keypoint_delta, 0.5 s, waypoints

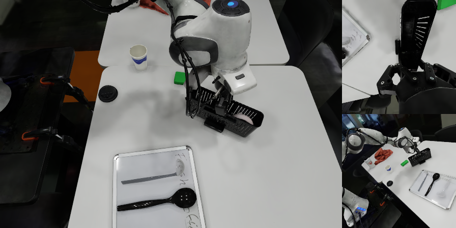R 185 559 308, 21 97 -11, 46 0 89, 61. Camera 666, -1 89 45, 100 1 0

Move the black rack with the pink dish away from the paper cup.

R508501500486499474513500520
